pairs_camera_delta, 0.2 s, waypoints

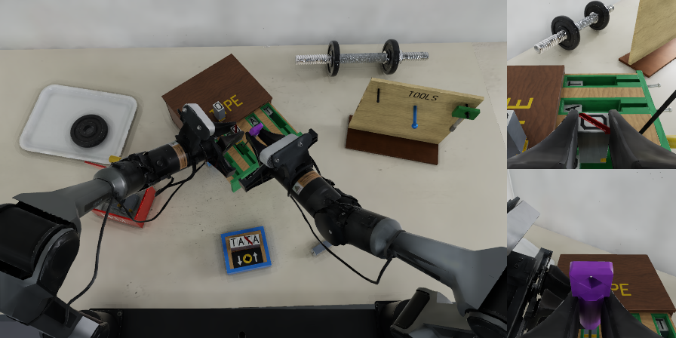R 4 -62 704, -59 -63 50, 79 -56 24, 16. L -41 -79 795, 74 -38 56, 61 74 -30, 22. Camera 865, 1 -38 -92

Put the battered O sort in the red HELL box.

R: position x=+19 y=-4 z=-2 rotation rx=-0.2 ry=+0.2 rz=-0.1 grip=-16 | L: position x=-13 y=+8 z=-20 rotation rx=-0.1 ry=+0.0 rz=-0.3 grip=-10
